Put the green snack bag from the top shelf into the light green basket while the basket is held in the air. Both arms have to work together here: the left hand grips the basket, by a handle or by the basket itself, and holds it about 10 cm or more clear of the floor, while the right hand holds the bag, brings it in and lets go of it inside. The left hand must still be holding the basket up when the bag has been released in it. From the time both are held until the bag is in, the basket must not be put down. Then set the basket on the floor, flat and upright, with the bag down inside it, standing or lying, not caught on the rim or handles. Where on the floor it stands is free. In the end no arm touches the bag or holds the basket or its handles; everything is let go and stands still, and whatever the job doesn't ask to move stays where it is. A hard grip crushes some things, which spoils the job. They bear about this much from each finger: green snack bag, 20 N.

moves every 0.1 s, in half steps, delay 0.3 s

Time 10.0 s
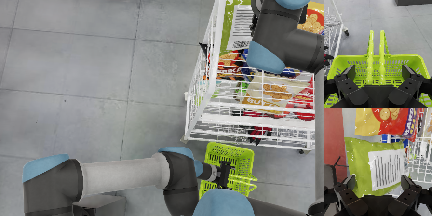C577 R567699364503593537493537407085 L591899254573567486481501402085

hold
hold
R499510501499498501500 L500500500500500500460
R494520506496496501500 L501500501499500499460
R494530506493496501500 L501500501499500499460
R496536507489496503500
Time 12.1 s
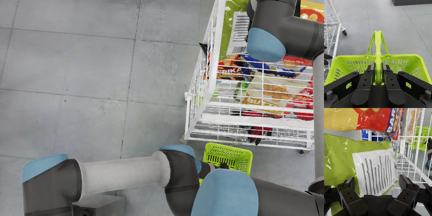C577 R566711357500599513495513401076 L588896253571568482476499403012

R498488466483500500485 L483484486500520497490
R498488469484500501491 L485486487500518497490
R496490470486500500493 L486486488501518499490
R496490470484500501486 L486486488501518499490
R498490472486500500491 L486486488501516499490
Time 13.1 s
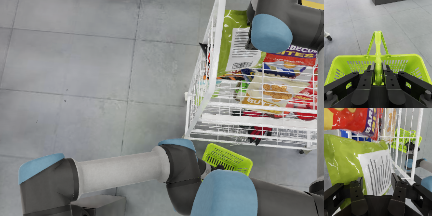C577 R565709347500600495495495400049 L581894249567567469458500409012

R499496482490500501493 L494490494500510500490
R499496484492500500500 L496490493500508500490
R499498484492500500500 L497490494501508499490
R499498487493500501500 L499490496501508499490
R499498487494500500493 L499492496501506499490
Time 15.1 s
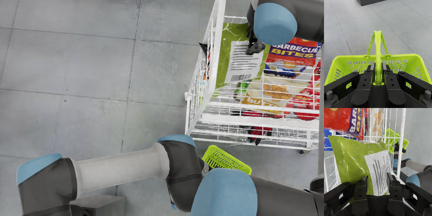C577 R564707341499598482495482402033 L576892246561567459445499416012

hold
hold
hold
hold
hold
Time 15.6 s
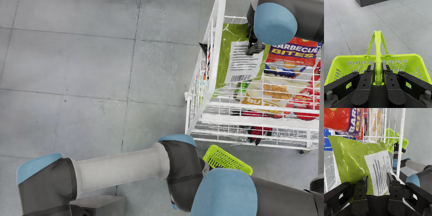C577 R564707340499598481495481402033 L576891246562567459445500417012

L482490498
L465478495
L435458493500498500490
L410442490
L387426490501496499490
L371416491501494499490
L364408498501494499490
L360402505500494500490
L358400517
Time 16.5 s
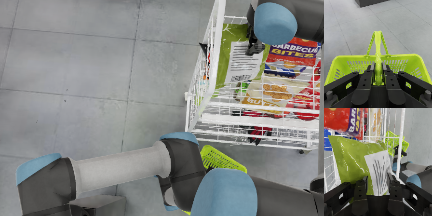C577 R564707340499598481495481402033 L566885245562567460446500416012

L359400527
L361400540
L363400548
L370404556499498499490
L375408557
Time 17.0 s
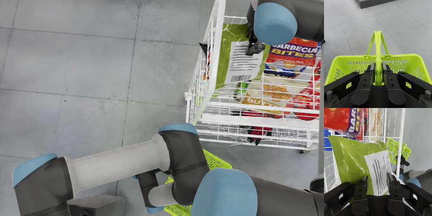C577 R564707340499598481495481402033 L545871246563567461448500415012

L407430545
L437452530
L464472515
L481486507
L490494501
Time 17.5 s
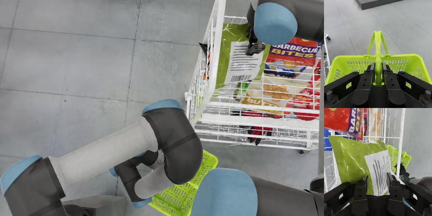C577 R564707340499598481495481402033 L527858254564567462448500414012

L494498500
hold
hold
L504502499
L504502499
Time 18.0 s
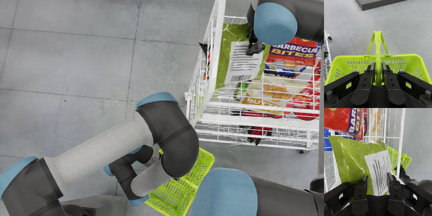C577 R564707340499598481495481402033 L523855256564567462449500414012

R500500497500500500484 L504502499
R500500497500500500484
R500500497500500500484
R499498499
R499498499500500500495
hold
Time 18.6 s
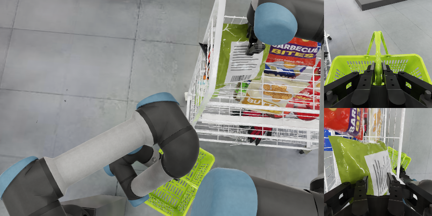C577 R564707340499598481495481402028 L524855256564567461449500414012

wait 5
R500492489503500500500 L486492505
R502482479508500500500 L476484512
R503472469514500500500 L464476518
R503466463517500500500 L460470522
R505448439518500499500 L439452534
R507432418517500500500 L419436545
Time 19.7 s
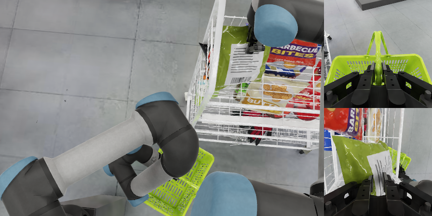C577 R564706338499599483495483402017 L522855256564567462449499414012

R510416398516500499500 L399422556501498499490
R511406384516500499500 L386412563
R511400376514500500500 L379406567
R512396372513500499500 L373402567
R512396369513500499500 L370400567
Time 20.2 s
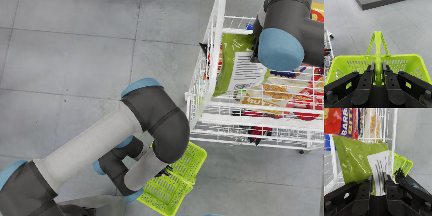C577 R565698329500600491495491401017 L512848261564567462449500414012

R511394367513500499500 L370400567
R501392371514500500500 L369400566
R489388377514500500500 L367400564
R464386393508502500500 L369400563
R439384408504506501500 L367400561
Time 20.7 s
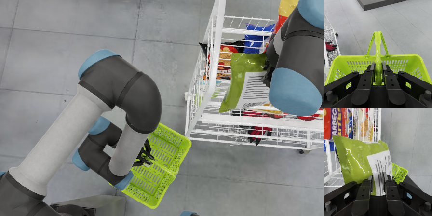C577 R567680308500600499495499400017 L491833273564567462449500414012

R412386435500508500500 L366400563
R392386454497510500500 L366400563
R377390471496510501500 L366398563
R369392479494512500500 L366398563
R364394486493512501500 L366398563
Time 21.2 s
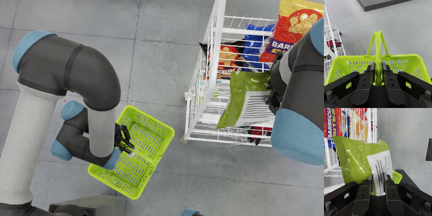C577 R561665294500600502493502400017 L474820282564567462449500414012

R363396488493512501500 L364398564
R363396490493512501500 L364398564
R362396492493512501500 L364398564
R362396492493510501500 L363398565
R360396493493510501500 L363398565
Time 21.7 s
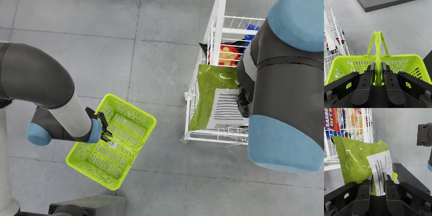C577 R539647291500600499486498401017 L452804292564567462449500414012

R360398493493510501500 L364398567
R359398492493512501500 L364398567
R393424495494508500500 L396420550
R425448497496506501500 L429444536
R456472501 L459466520
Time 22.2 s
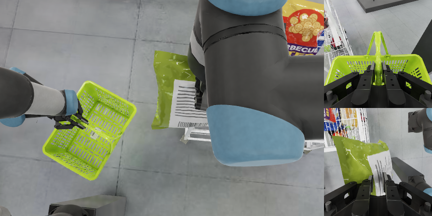C577 R521633289499600495481495402017 L434792301564567462449500414012

R477486502 L479480510
R489494503 L490488507
R493498504 L496492504
R496500504 L497494503
R499502504 L499496501
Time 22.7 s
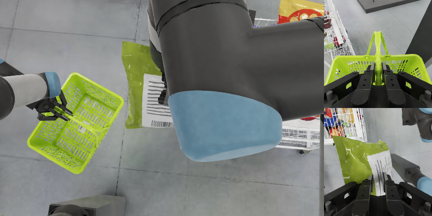C577 R510625288499600493478493403017 L423784306564567462449500414012

hold
hold
hold
hold
hold
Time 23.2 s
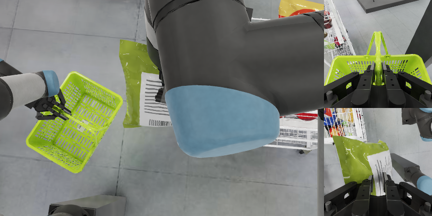C577 R509625289498600493478493403017 L422783306564567463449500414012

R496510513
R475536549499504501500
R446578602496508504500
R409634662490514507500
R417622644491514506500
R389674679489518508500
R413640634490514507500
R380702663487518510500
R404662623490514507500
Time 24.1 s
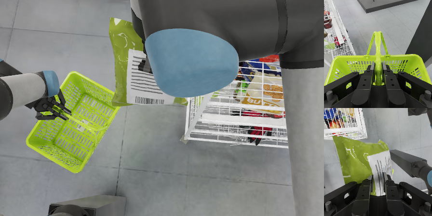C577 R501637304496599491474490404017 L422783306564567463449500414012

R371734649486518508500
R399688611489514505500
R368762625484518507500
R397708592487514504500
R368780594483520505500
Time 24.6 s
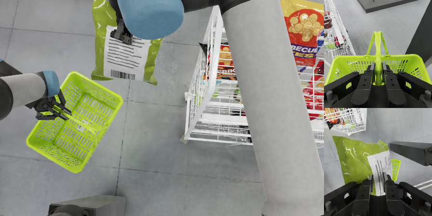C577 R486663327490599486467484407017 L423783306564567463449500414012

R397720566486516505500
R376786561483520505500
R405724539487514504500
R389778529483518505500
R418714516487514504500
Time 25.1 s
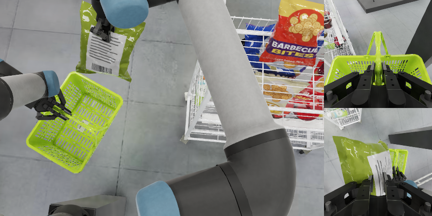C577 R469698343486597480459476412017 L423783306564567463449500414012

R408754503484516504500
R432692496487512501500
R428716483486514503500
R434710475487512501500
R444682474487510501500
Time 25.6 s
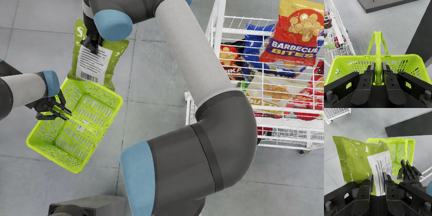C577 R455734348482595474453469417017 L423783306564567463449500414012

R459632478492508500500
R475584483494504500500
R486546488
R492524491
R494514494
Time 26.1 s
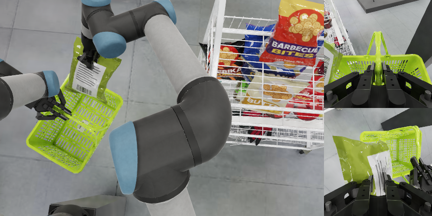C577 R446761345479593470449464422017 L423783306564567462449500414012

R496508496
R496506496
R497504497
hold
hold
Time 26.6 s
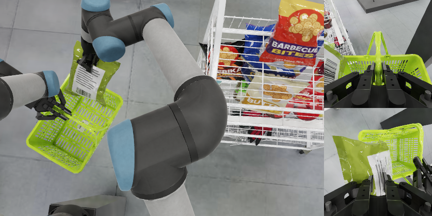C577 R445766344479593469448463423017 L423783306564567462449500414012

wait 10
R493528496
R471604478
R449700450
R451690450
R442748420
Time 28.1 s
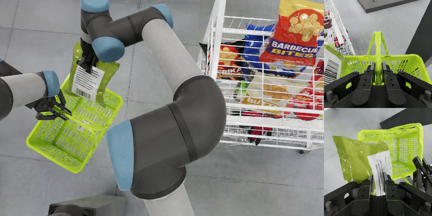C577 R444767344479593469448463423017 L423783306564567462449500414012

R456692431
R458714413
R466688416
R476644432
R485598450
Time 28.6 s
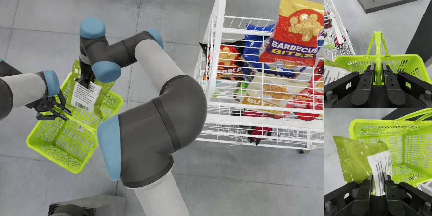C577 R437795337479593470448463423017 L423783306564567462449500414012

R494556467
R498532480
R500516489
R500504494
R501496499
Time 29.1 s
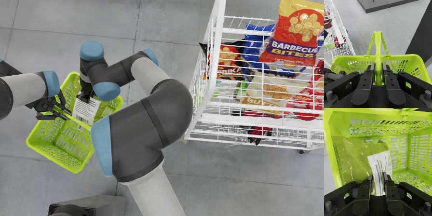C577 R433814329479593470448463423017 L423783306564567462449500414012

R503492503
R501490504
R500490506
R501490507
R500490508
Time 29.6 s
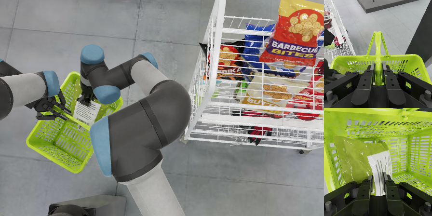C577 R433817327479593469448463423017 L423783306564567462449500414012

R500490508
R498492507
R499496504
R499498504
hold
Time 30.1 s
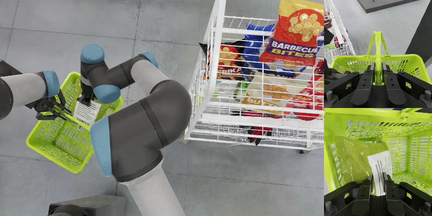C577 R433816327479593469448463423017 L423783306564567462449500414012

hold
hold
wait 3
R501502499500500500524
R501502499499500499524
R501502499499500499524
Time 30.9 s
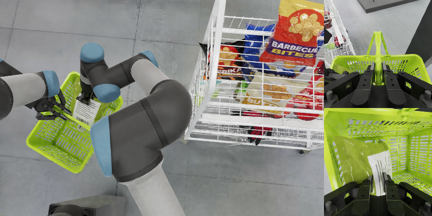C577 R433815328479593469448463423017 L423783306564567462449500414012

R501500499499500499524
R506482503500500500513
R508466509
R517434520
R522406529
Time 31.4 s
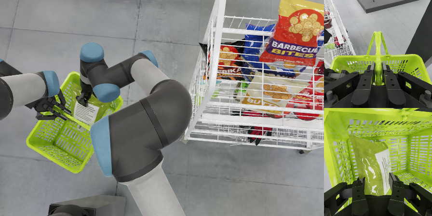C577 R433815328479593469448463423041 L423783306564567462449500414012

R529376542
R534354550
R538342563
R541338574
R531374561
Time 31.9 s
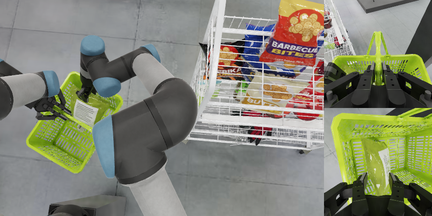C577 R436803332479593469448463423041 L423783306564567462449500414012

R533376571
R535376580
R539368593
R542358601
R534386581
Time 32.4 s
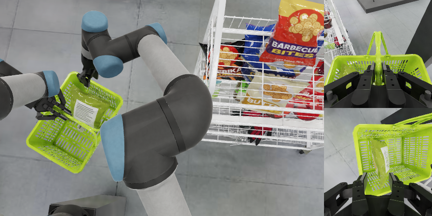C577 R441785341479593469448463423041 L423783306564567462449500414012

R523418556
R515450533
R507472516
R503482509
R501488504
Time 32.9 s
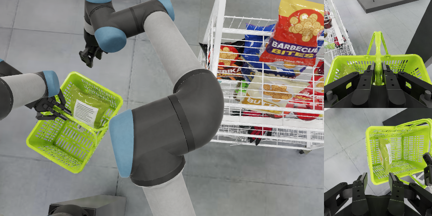C577 R446769353479593469448463423041 L423783306564567462449500414012

R500492503
R500494503
hold
hold
hold
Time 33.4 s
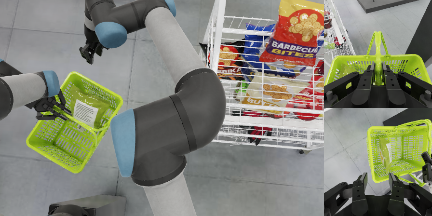C577 R447766354479593469448463423041 L423783306564567462449500414012

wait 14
L500506506
L497526517
L494556534
L491594551
L488638565
L486680572
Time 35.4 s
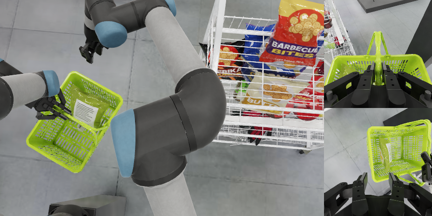C577 R447765355479593470448463423041 L422784307564567463449500414012

L487722573
L488758565
L491710545
L494730531
L498750513
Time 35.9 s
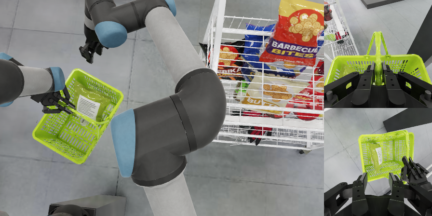C577 R447765355479593470448463423041 L421805317564567463449501414012

L499702504
L503730489
L506746469
L506698469
L508714453
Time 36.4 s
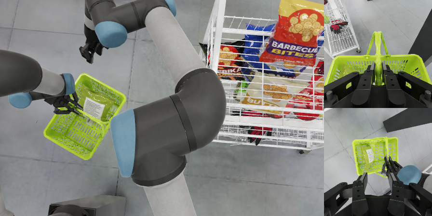C577 R447766355479593469448463423041 L420839322564567463449501414012

L512718438
L514722425
L514712417
L514682420
L513636432
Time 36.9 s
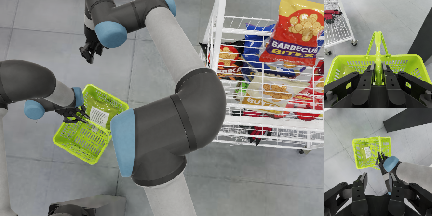C577 R447766355479593469448463423041 L420871318564567463449501414012

L509590452
L505554468
L503530480
L502516487
L502508490
